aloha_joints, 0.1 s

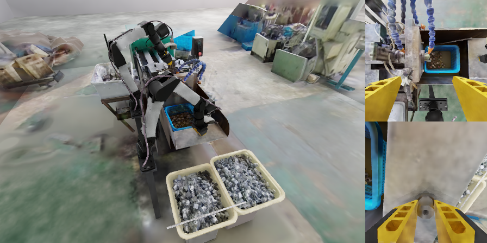R joints 13 109 65 -38 0 -5, 345 -150 750, 12 3 -99, 30 -95 0, 26. L joints 13 76 97 -84 7 12, 272 274 1058, 48 -1 -88, 0 -100 1, 94. Camera 0 -864 1490, 24 73 -64, 95 -31 0
[0.224, 1.322, 1.692, -1.458, 0.120, 0.203, 1.00, 0.218, 1.908, 1.128, -0.665, 0.004, -0.081, 0.28]

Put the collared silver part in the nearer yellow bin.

[0.224, 1.322, 1.692, -1.458, 0.120, 0.203, 1.00, 0.147, 1.830, 1.226, -0.822, -0.008, -0.152, 0.00]
